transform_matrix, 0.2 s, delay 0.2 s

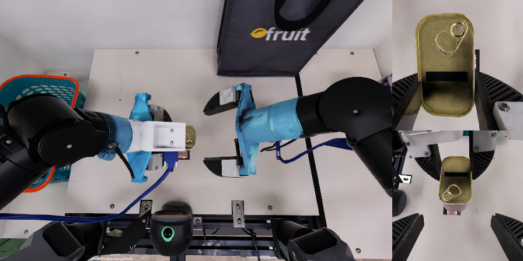R 239 -52 353, 7 63 -77, 100 0 9, 96. L 239 49 325, 18 -34 -92, -98 3 -21, 55. Camera 141 -25 731, 28 1 -96, 1 -100 -1
right matrix: -0.058 0.996 0.072 0.239 0.778 -0.001 0.628 -0.052 0.625 0.092 -0.775 0.353; gripper: 0.096
left matrix: -0.100 -0.978 0.184 0.239 -0.941 0.033 -0.337 0.049 0.323 -0.207 -0.923 0.325; gripper: 0.055

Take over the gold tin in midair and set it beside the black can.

left matrix: -0.106 -0.974 0.202 0.243 -0.936 0.029 -0.351 0.046 0.335 -0.226 -0.914 0.329; gripper: 0.014
